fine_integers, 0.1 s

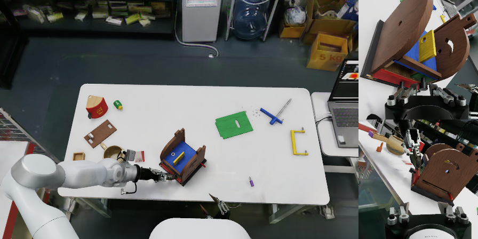R 335 -92 49, 76 58 -31, 65 -59 49, 61. L 427 45 70, 10 -82 -56, -46 -53 71, 24. Camera 48 -13 1338, 46 3 -89, 3 -100 -2
33471,-9228,4867,-20596,-13903,-18089,6114,42686,4509,6969,21366,-4645,3812,2439

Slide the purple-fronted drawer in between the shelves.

33484,-9222,4871,-20592,-13905,-18087,6212,42692,4594,6993,21354,-4605,3807,3163
